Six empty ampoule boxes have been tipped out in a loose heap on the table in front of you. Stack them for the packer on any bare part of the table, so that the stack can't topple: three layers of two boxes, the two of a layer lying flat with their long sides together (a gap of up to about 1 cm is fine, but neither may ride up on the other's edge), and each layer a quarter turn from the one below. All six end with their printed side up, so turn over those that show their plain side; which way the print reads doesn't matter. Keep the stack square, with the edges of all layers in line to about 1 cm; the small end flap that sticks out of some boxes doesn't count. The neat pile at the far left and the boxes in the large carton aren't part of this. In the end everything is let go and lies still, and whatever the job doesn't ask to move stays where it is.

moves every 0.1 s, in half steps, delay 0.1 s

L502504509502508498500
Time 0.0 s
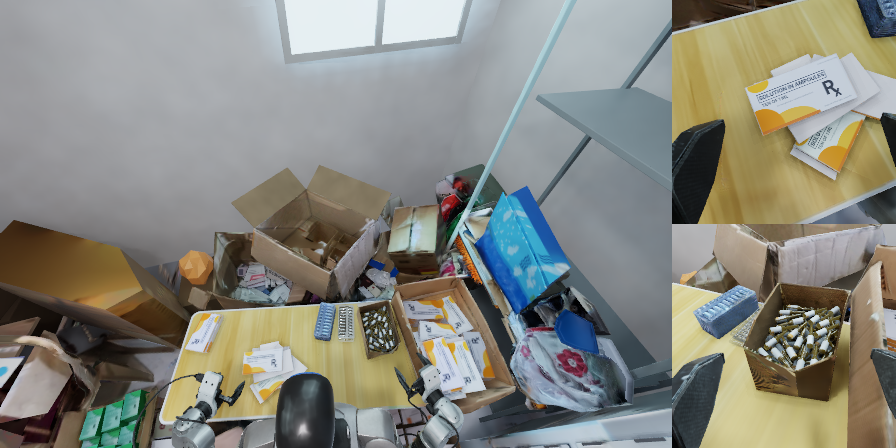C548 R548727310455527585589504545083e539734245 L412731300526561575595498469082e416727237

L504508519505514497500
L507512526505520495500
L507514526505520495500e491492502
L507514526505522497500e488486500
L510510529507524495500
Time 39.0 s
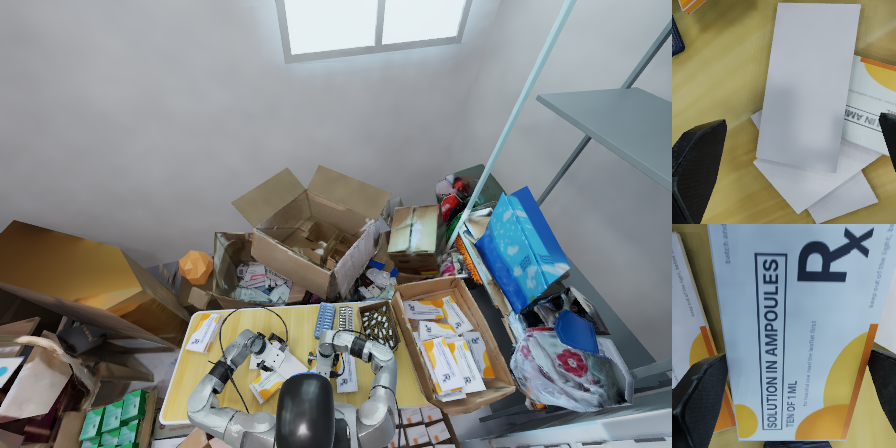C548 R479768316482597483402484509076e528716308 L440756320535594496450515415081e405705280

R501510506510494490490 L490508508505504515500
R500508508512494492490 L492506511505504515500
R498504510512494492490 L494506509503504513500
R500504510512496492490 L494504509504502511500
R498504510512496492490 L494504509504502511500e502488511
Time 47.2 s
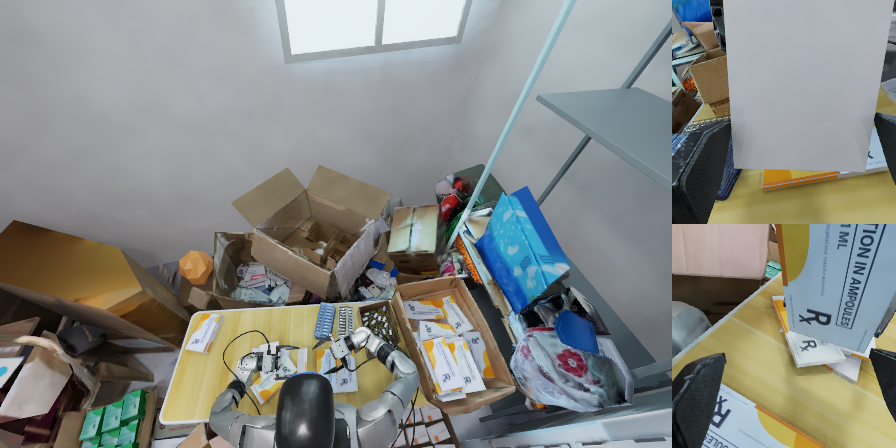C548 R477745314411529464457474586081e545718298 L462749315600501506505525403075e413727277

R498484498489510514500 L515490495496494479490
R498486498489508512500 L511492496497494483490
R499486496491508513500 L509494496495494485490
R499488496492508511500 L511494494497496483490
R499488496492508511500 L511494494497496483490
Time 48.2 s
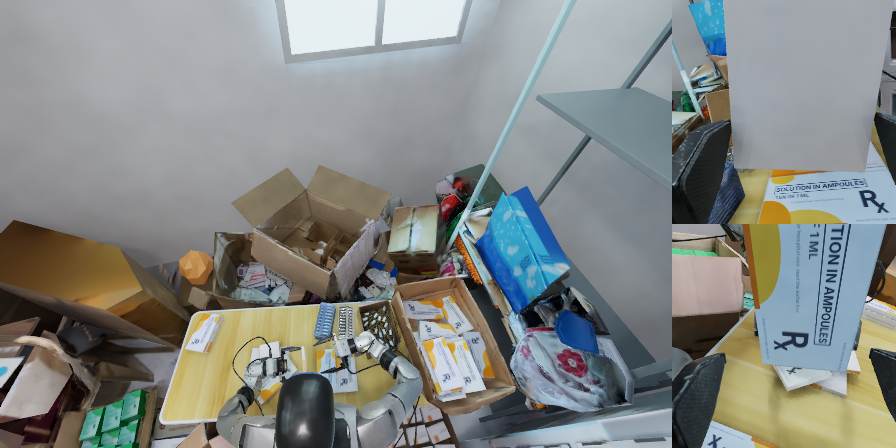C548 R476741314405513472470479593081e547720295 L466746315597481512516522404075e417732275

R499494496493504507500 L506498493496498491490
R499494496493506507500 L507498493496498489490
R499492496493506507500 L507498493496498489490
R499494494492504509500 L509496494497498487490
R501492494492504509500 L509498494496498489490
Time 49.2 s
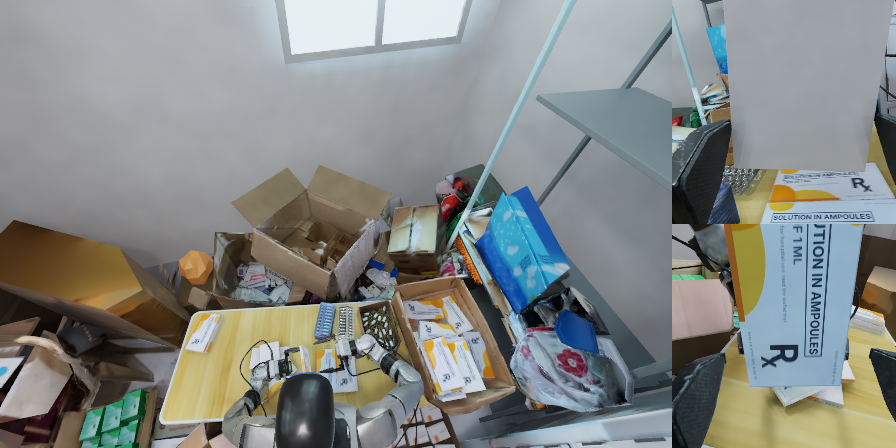C548 R475739315403505478478483596081e547721293 L469745315594470515522519404075e420735274

R501500494 L502504492
R501500494 L502504492
R501500494 L501502494
R501502496
hold
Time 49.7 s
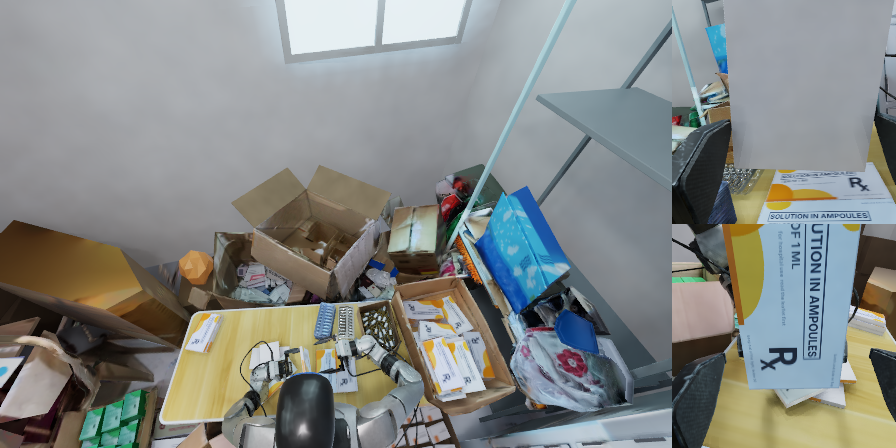C548 R476739314403504478478484596081e548721293 L469745314594470515521518404075e420735273

hold
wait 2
R494492491504508503500
R489484485507514506500
R491486484507510504500
R485488485507512504500
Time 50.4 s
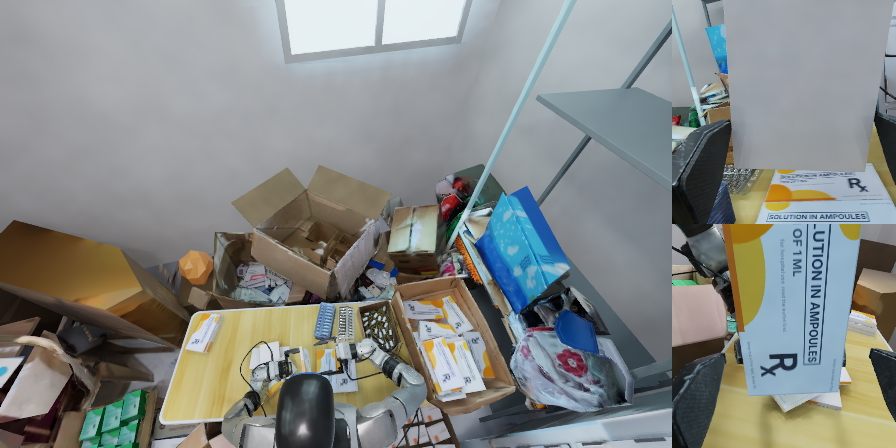C548 R475737313401502484484482597081e550721291 L469745314594470515521517404075e420735273

R480492486507516504500
R475496485506512501500
R472498488
R478500496
R484500501
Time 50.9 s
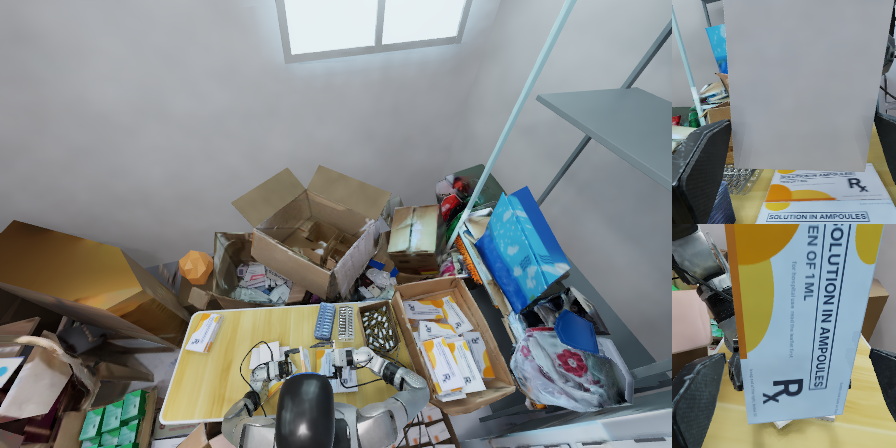C548 R470735311400501492492479597081e550721289 L469745314594470515521517404075e420735273

R490500508
R494500509
R494502509500494498500
R493500505500490498500
R490500500501486496500
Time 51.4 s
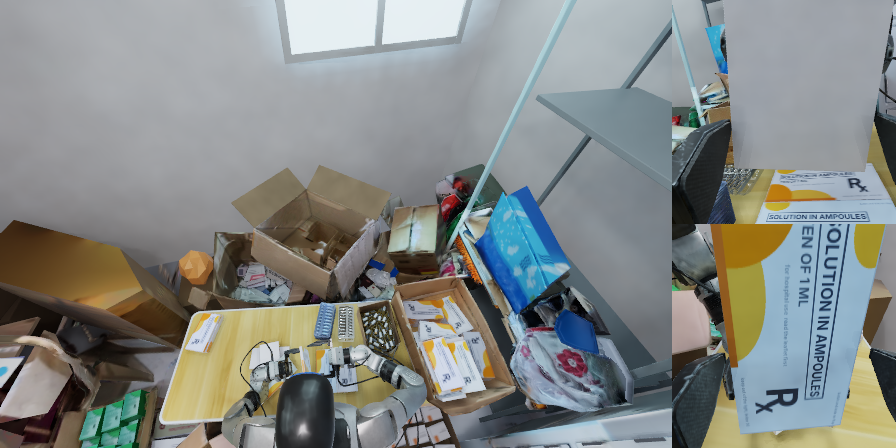C548 R468735312401501489489478597081e549721291 L469745314594470515521517404075e420735273

R492504498501486496500
R493504496499488496500
R493504494499492496500
R497502495500496498485
R496502497500498498485
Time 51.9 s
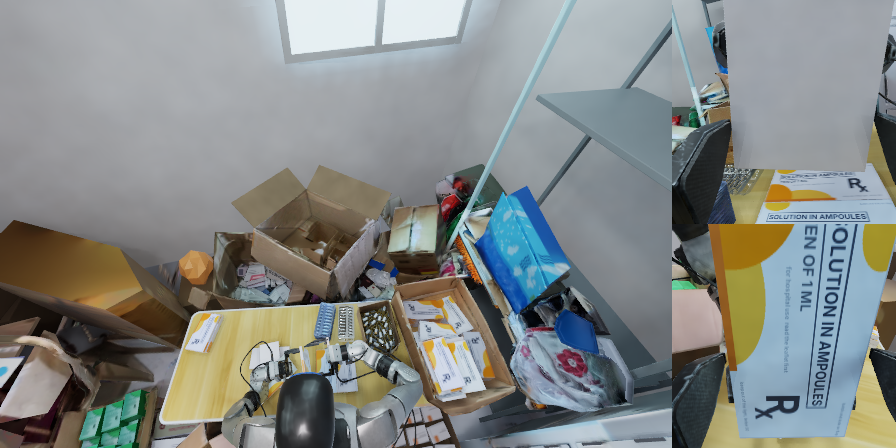C548 R467736311402503482482479596076e547721293 L469745314594470515521517404075e420735273

R496500497502498500491
R498500498502498500492
R498500498502498500492
L502500500500500500514
L502500500500500500507
L502500500498500500505
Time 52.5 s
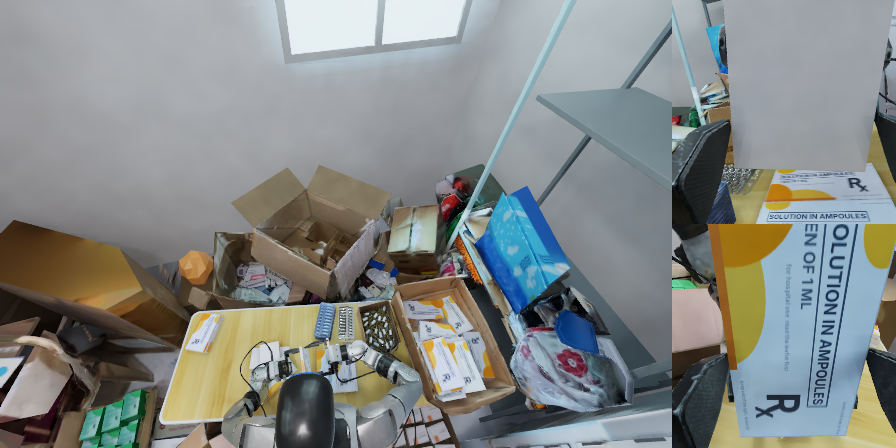C548 R467735311402503481481479596075e547721293 L469745314594470516522517404080e420735273

hold
hold
hold
R504500501 L488502498
R510500502 L478502496
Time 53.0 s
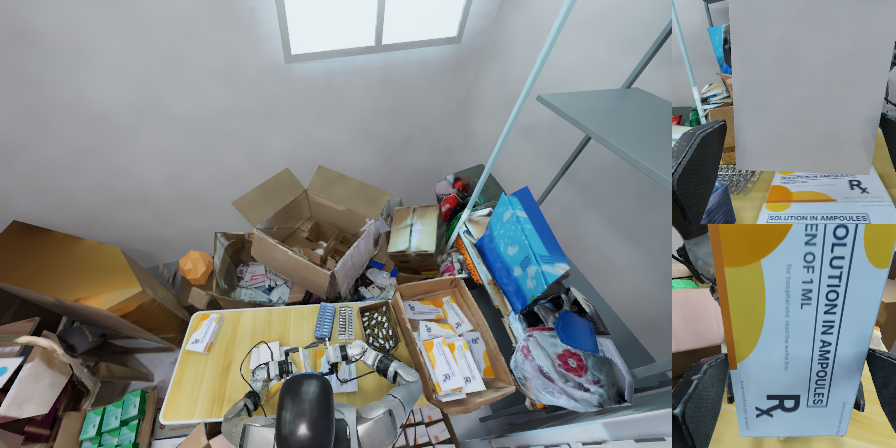C548 R467736311402503481481478596075e547721293 L469745314594470515521517404081e419735273

R519500506499502496490 L472502496499498504500
R527502510500504492490 L471502500496494507500
R529506510497506483490 L473502501491492516500
R527510510499506475490 L478502500485490523500e451450490
R524514511498506471490 L483506494482490529500
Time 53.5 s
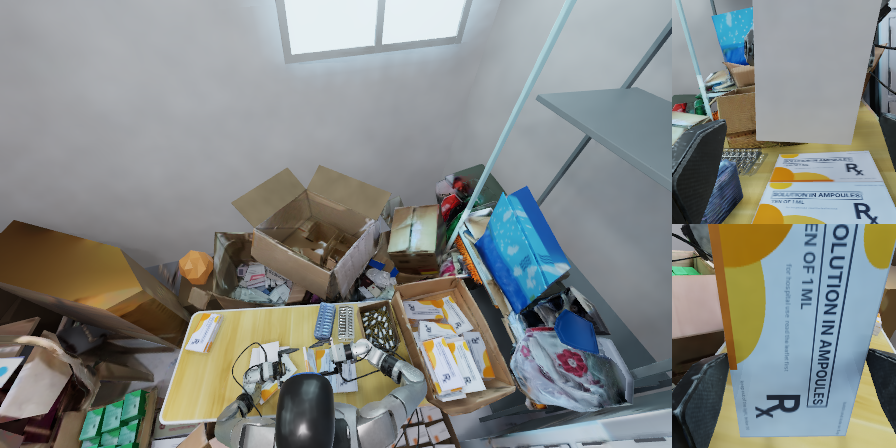C548 R473737313402514483480480596075e550718293 L462746314596480521524514404081e414730271

R518520510498506469490e517476497 L487508493482490529500
R516524509498506469490e513482497 L489508494482490527500
R516524513501508467490 L487512495482490529500
R520528514501508465490 L484512497482488529500
R518526514501508467490 L484514497482488529500
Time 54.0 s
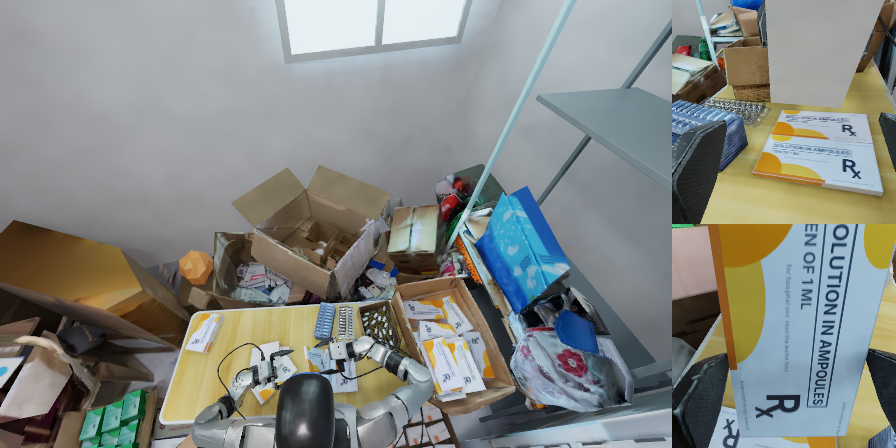C548 R476742315408536486480485597075e553712293 L458748313595506531530507405081e405717268

R518530510501508467490 L484516499482488529500
R518532510501508465490 L484516499481488531500
R518532510501508465490 L484516501481488531500
R520532512499508465490 L484516501481488531500
R520532510499508465490 L484516501482488529500
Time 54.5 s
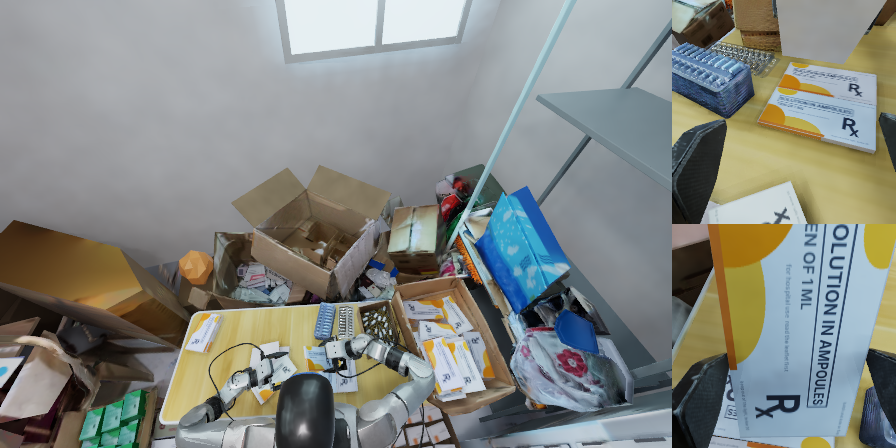C548 R480748317419558490480489597075e553707296 L454751313587532537538502408081e401705266

R522532513499508465490 L482516500481488531500
R522532511501508465490 L482516500481488531500
R522532513501508465490 L480516500481488531500
R522530513501508465490 L480516500481488531500
R522530513501508465490 L479516502481488531500
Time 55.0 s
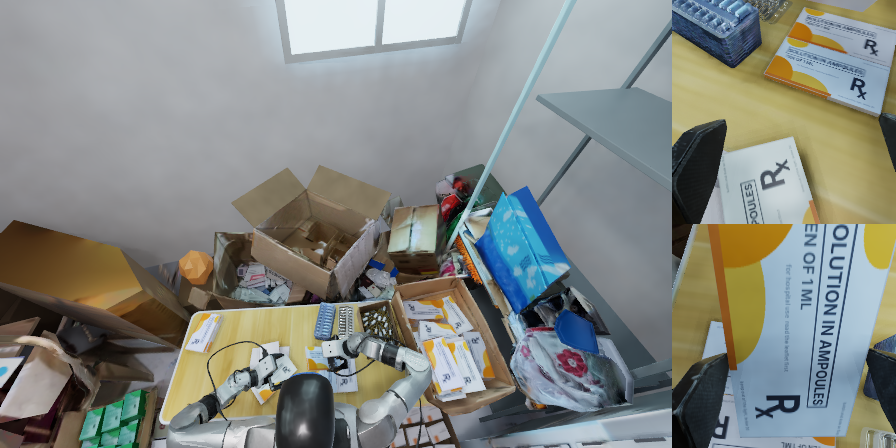C548 R483754319435576493482494598075e550705300 L450755312574556537545499411081e401696265

R522532513501508465490 L479514504481486531500
R522532513501508464490e476506520 L477514503481486531500
R524530513501510464490 L475514501481486531500
R525526517503510466490 L475514501481486531500
R519514518504508478490 L481510502487490522500
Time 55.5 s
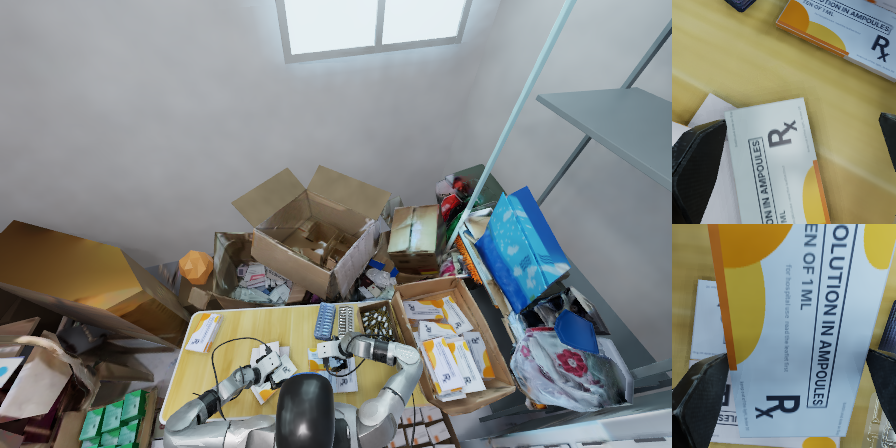C548 R487760320456590496485498599075e545705305 L446758312556576534553499415081e401693265

R520518514502506478490 L484508501488490520500
R519518516503508476490 L485508503490490518500
R517516516503506476490 L487506503490490518500
R519516516502508478490 L485508503490492518500
R517516516504506480490 L487508503490492518500
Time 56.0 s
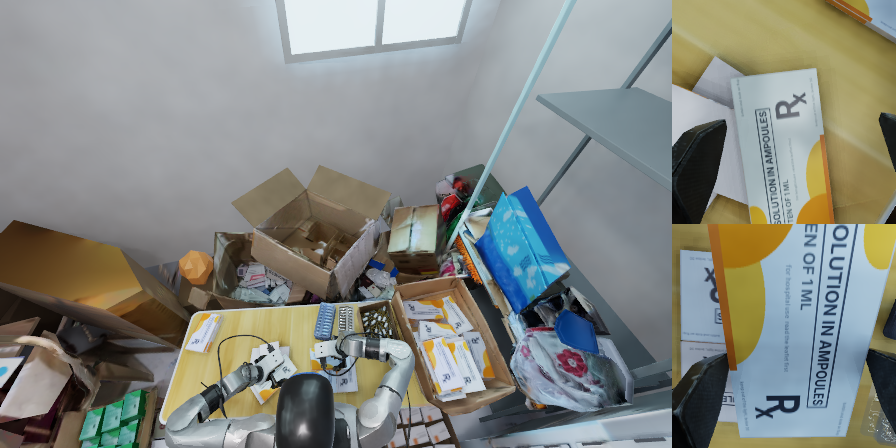C548 R489764321470595496487500599075e540705308 L443760312542586530558500418081e402693268

R515516515504506480490 L487508503490492518500
R513512515504506482490 L487506502491492514500
R513510515503506484490 L487504502493492513500
R513510515505506485490 L491504504493494513500e502520513
R512510513505504487490 L495504505496494511500e501524515
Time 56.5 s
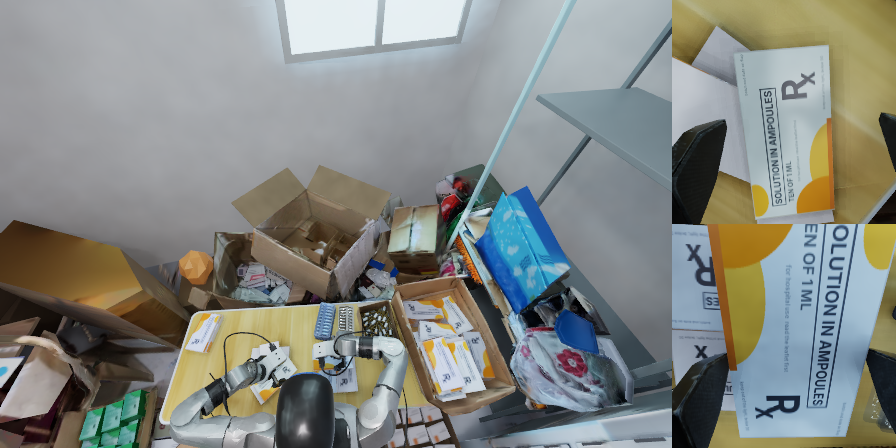C548 R491767322482598496490502599075e535705310 L441762311531592525561501421081e402696271

R510508512505504487490 L493500507496494509500
R509506514504504489490 L488498510498494510500
R507506514504504489490 L492500509498494510500
R507504514504504493490 L494500509498494508500
R508504512504504493490 L493500507498494508500
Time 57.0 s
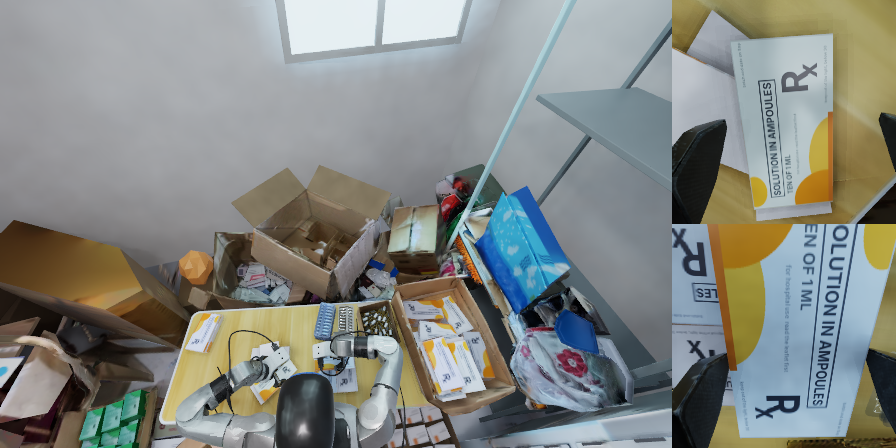C548 R492769322489599497491502600075e532706311 L440763311524595522562503422081e402700274

R508506512504504491490 L493500507496494507500
R506506511504504489490 L494502507496494507500
R505506513504504489490 L494502507496494507500
R507506514504504489490 L493504505496494507500
R507506514504504489490 L493504505496494509500
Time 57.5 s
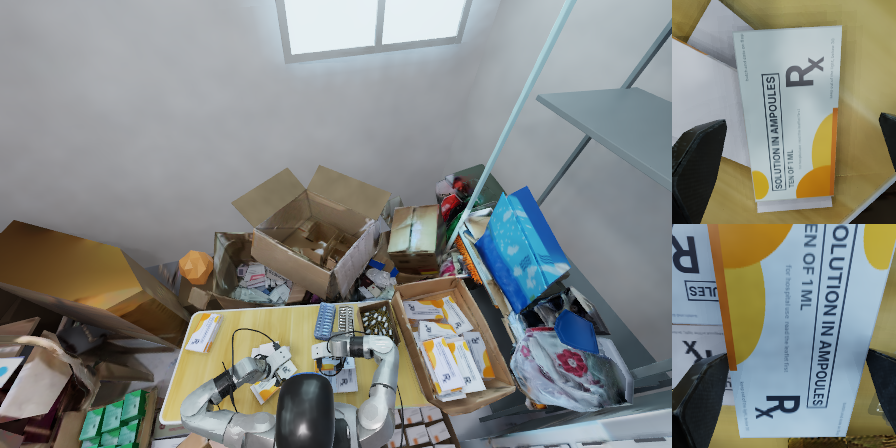C548 R492771323495600497492502600075e529707312 L440764311517596520564504423081e403702277

R508506512504504489490 L495504505496494509500
R508504512506504493490 L497500505497496505500
R508500512505502495490 L495498503
R506498511 L497498505
R504498509 L499498506
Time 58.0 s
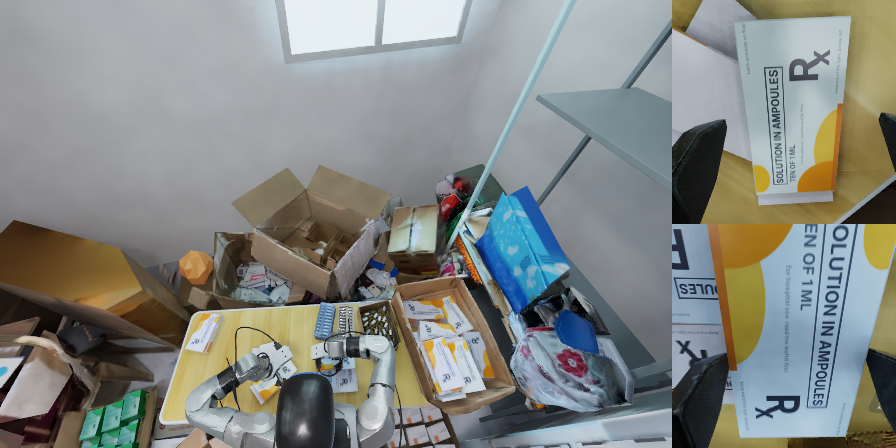C548 R493772323500600498493502600075e527707312 L439765311513598518565505424081e404703280

R504498511 L498498508
R502498511 L501496506
R502498509 L501496504
R501498506
hold
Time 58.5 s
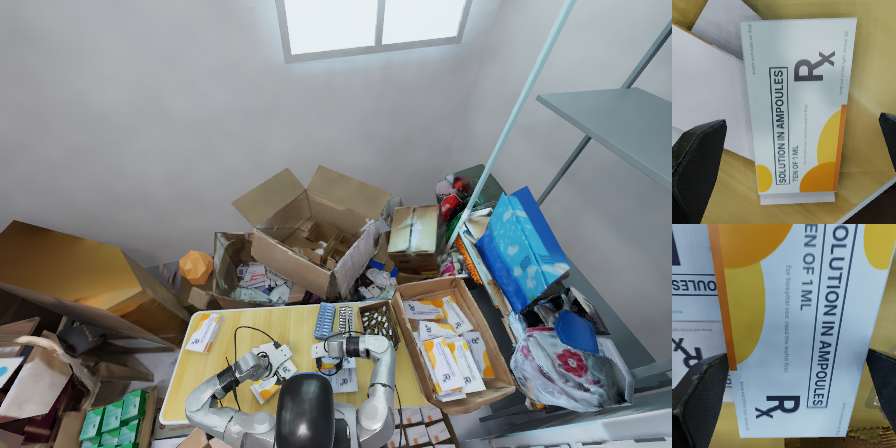C548 R493772324500600499493501600075e527707312 L439765312513597518566505425081e404703280

hold
hold
hold
R500508500 L500510502498498498500
R500516500 L499520504495498495500
R498522500 L499528506495498495500
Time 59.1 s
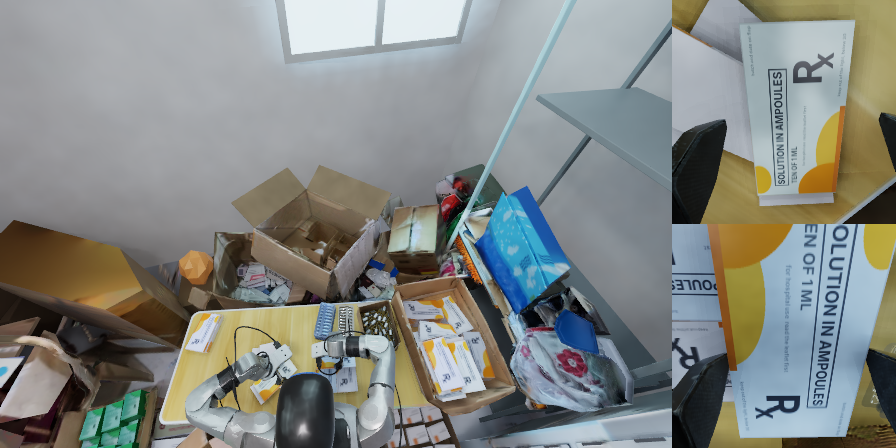C548 R493772325500600500493500600075e526707312 L439766312515597517566503425081e404704280

R498526498 L494530507495498497500
R500526498 L495530505495498497500
R500526498 L495530505495498497500
R500522498 L495532505
R501516496 L495532505
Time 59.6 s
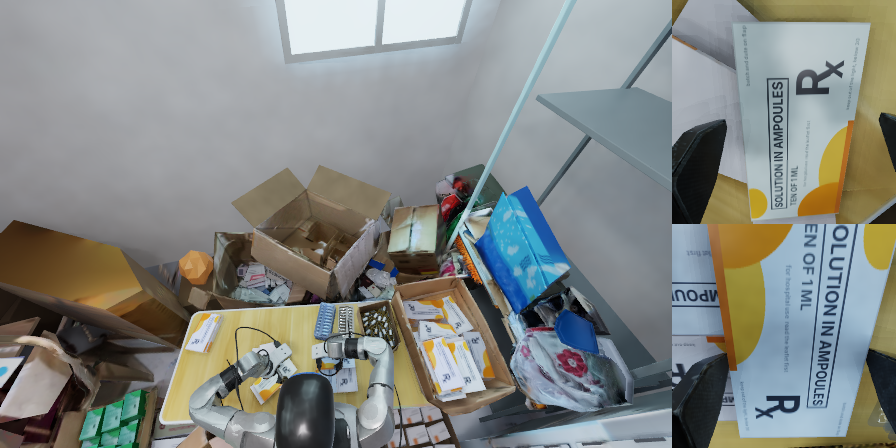C548 R493777325500600500493500600075e525710311 L439772313518598513568497427081e405707281

R503512496500500500514 L498524500
R503510495500500500508 L501514496
R502498492498500500505 L506506493
R502486492 L508504491
R504476491 L510506490504502503500
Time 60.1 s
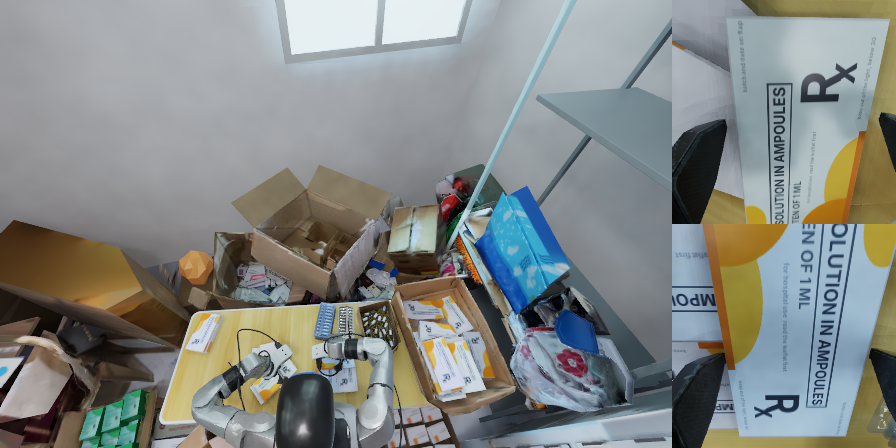C548 R494777325501600501493499600081e526709311 L439775313517598513568498427081e406709281

R502468492497500504500 L507508495507502506500
R504468491496496509500 L505508497509500508500
R506468489495494513500 L502508500511500508500
R509470487493492515500 L500508500507500506500
R505472487492492517500 L499506504505502505500
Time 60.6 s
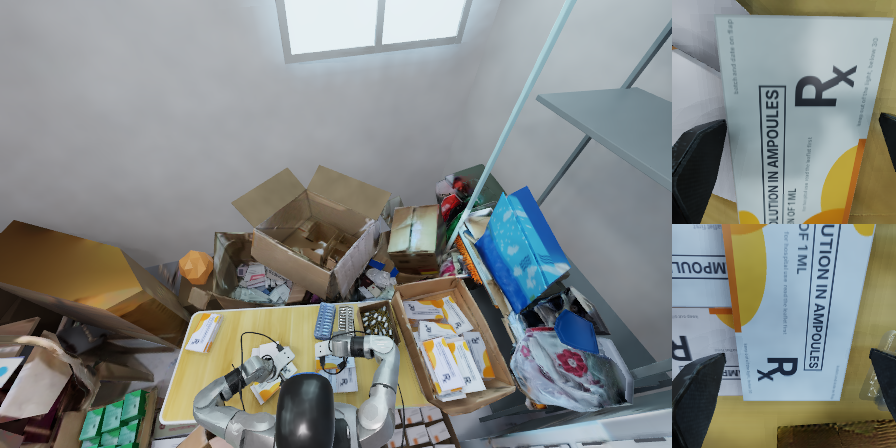C548 R497771325496600500492499600081e532705311 L439777312512597519568505427081e406711281

R507472487494492517500 L502504502504502503485
R507472485494492517500 L500504500502502502485
R508474483494492517500 L498492498502500502491
R508476483492490517500 L499480496502502502491
R509476486492492519500 L505472495500502500491
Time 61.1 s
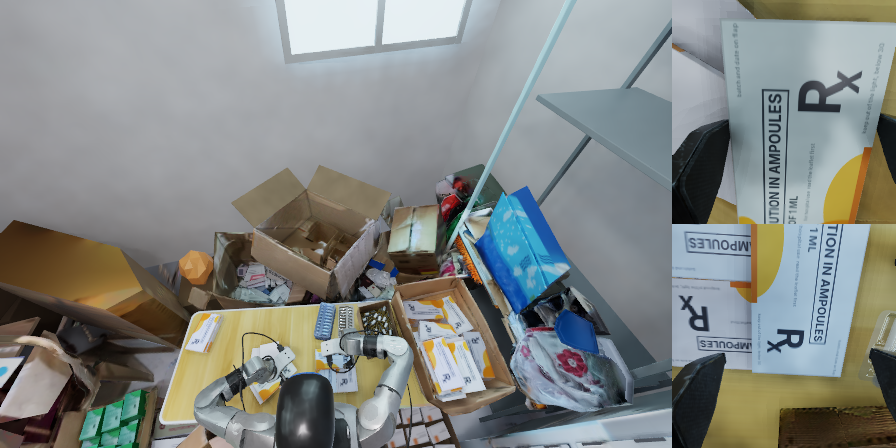C548 R500765324486599497487501599081e541700308 L439776313511597520568508427076e406711281

R509476484492492517500 L513470497
R511476486494492517500 L522478494498506500490
R509474486494490517500 L526484491498510502490
R513474486494490517500 L533490490498512500490
R511474488494490517500 L533494488498512500490
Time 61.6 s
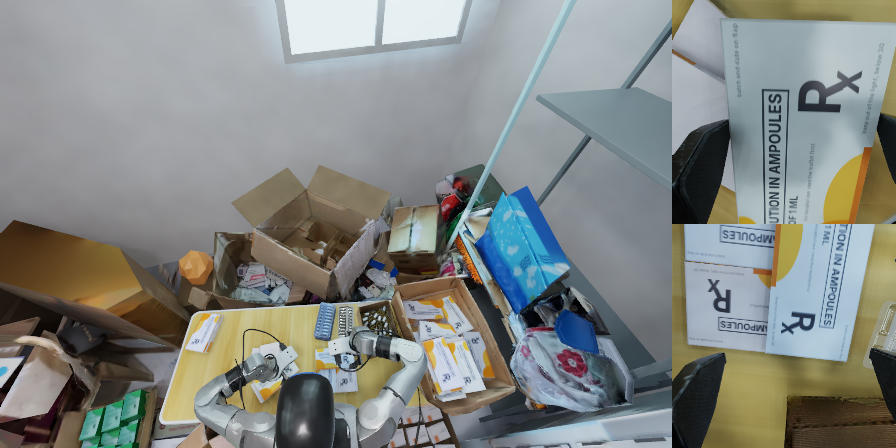C548 R504759322476597493482503598081e548696303 L443771313512597520565508424076e407710283

R511476486494492517500 L533496490498512502490
R511476488494492517500 L533498490498512502490
R513474488496492518500 L531500488496512501490
R513474488496492518500 L527502487496510501490
R514474491497494516500 L531502490496510501490
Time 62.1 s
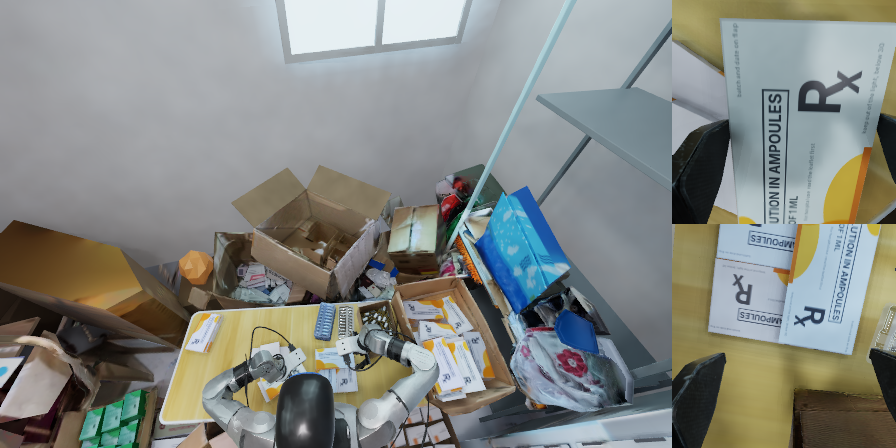C548 R508754320465593488476503597081e554693297 L451770311513597518558507419076e411712288

R514474491495494515500 L531502488495512503490e519496528
R516472491494494517500 L531502488495512503490e519492528
R516472491494494517500 L529504486495510503490
R514472491494494517500 L532506484494510501490
R514472491494494517500 L531504488496510501490
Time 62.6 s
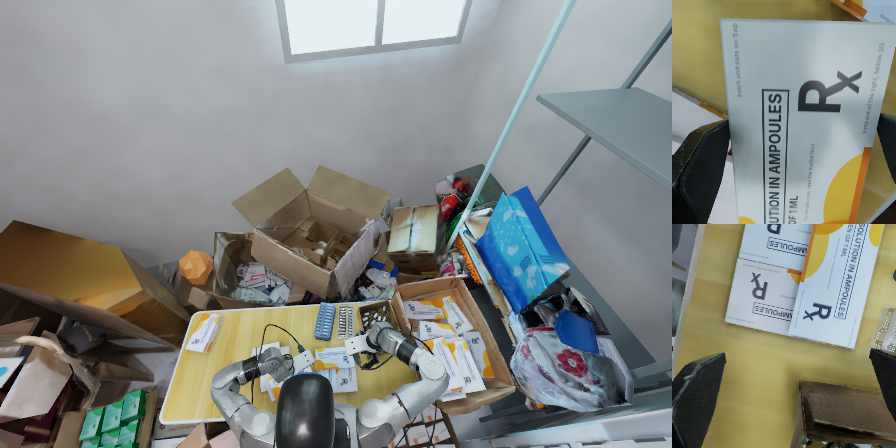C548 R512749318457589484471503596081e558690292 L458770310513598515551506414076e415712294

R514474491494494517500 L529502490496510501490
R516472491494494517500 L529502488496512501490e521490525
R516472493494496517500 L529500490498512502490e523486527
R518470493494496517500 L531502488496510501490
R516470493494496517500 L532504484494510501490
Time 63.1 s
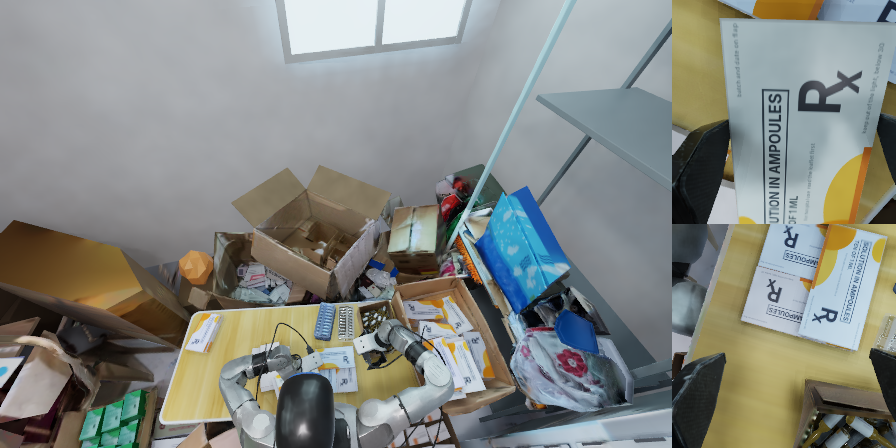C548 R516744317450584479466503594081e560689288 L464769309514598513544506410076e420711299

R518470493496496518500 L531504488496510501490
R518470493496496518500 L531502490498510502490
R518470493496496518500 L530500492498510502490
R518470493494496519500 L530500492498510502490e530482522
R518470493494496517500 L530500492498510502490
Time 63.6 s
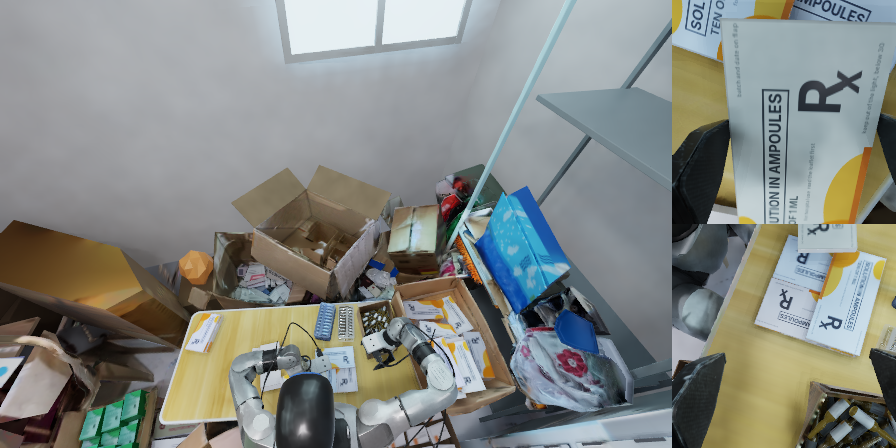C548 R520738315442577473460502592081e560688286 L471769308515598511537505407076e427711303

R520470494496498518500 L529502490495510503490
R520470494496498518500 L529504486495510503490
R513478497497500514500 L529502488495510503490
R506486501498502508500 L531502488497510504490
R500492502 L531500490497510504490
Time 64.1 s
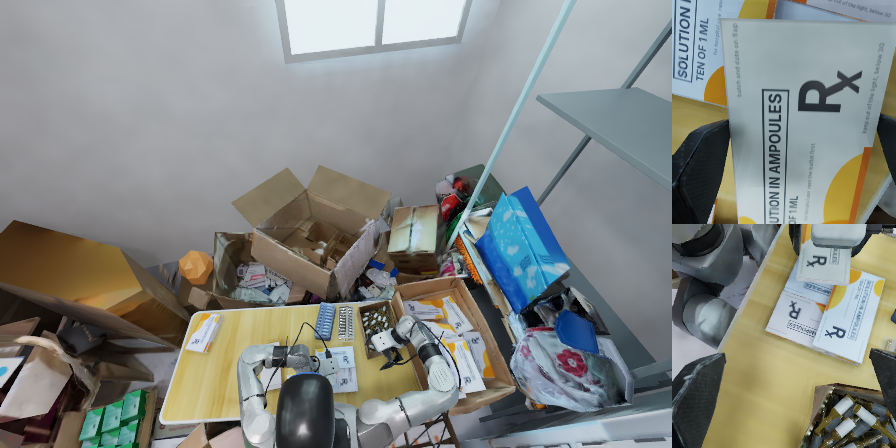C548 R523734314437571469457501590081e561688285 L478769307515598508529503404076e434708307

R500496502 L530498492499508504490
R500496502 L530496494499508504490
R500496502 L534496495500508502490
L532496492499508504490
L530496494499508504490
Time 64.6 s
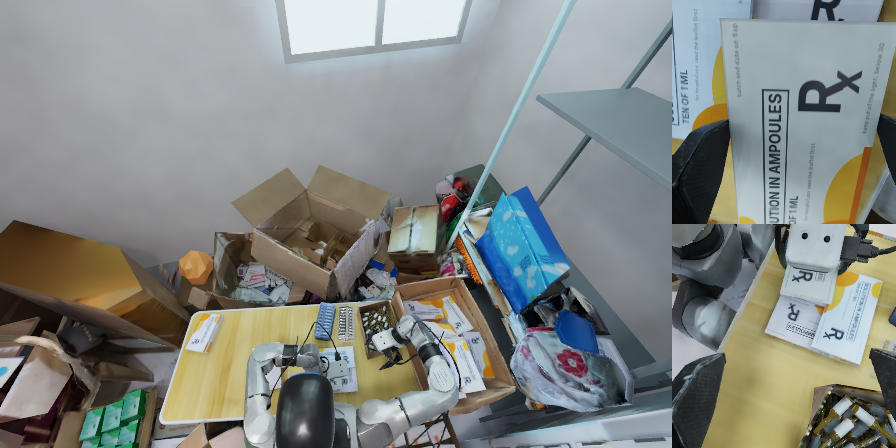C548 R523734314436571470458501591081e561688285 L485769305515599504520501402076e441709308

L519496496
L517498495500504502490
L520498494500506502490
L524498493500506502490
L521498496500506500490
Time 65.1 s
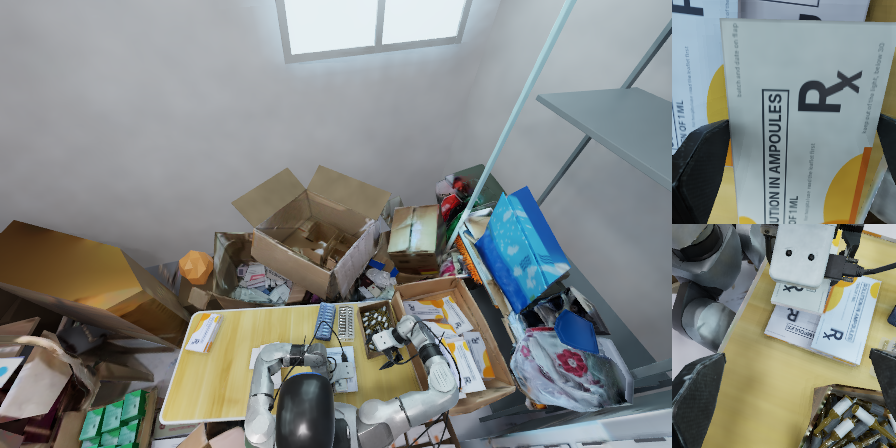C548 R523734314436570470459501591081e561688285 L490769304514599503516501401076e446710309

L519496498500506500490
L516498499e520484504
L516498501502506500490e520482504
L515502499
L513504498500504500490
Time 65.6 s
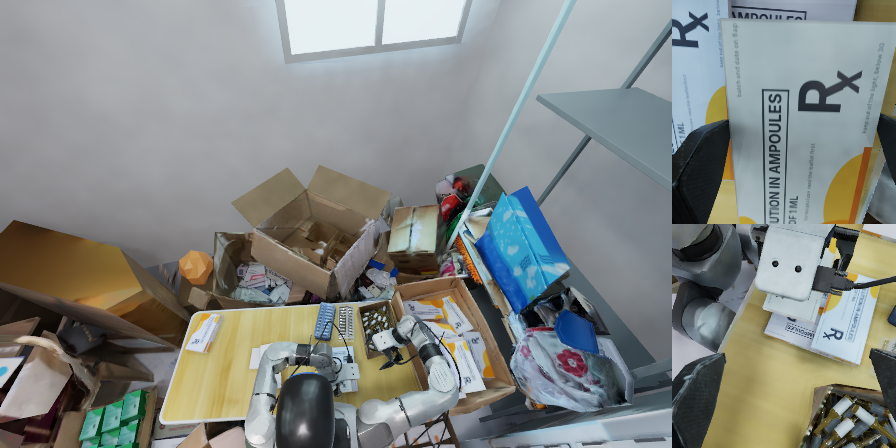C548 R523734314436570470459501591081e561688285 L493769303514599502513501401076e450709309

Re497490504 L512502500500504500490
Re497488504 L512502502
R503504496 L510502502502506500490
R501506494 L510502502
L507502504
